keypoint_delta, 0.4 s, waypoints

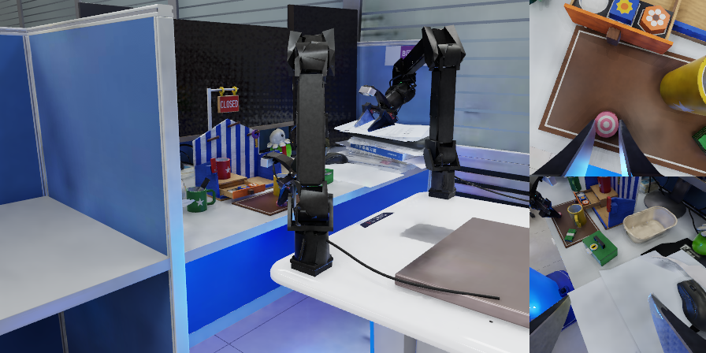R 321 197 1425, -76 62 -19, -25 -1 97, 87. L 49 347 1107, -44 87 24, 47 0 88, 27. Camera 365, 0 25 97, 100 0 0

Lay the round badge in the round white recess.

R500500500501500495499500504 L481469506494500491503500500
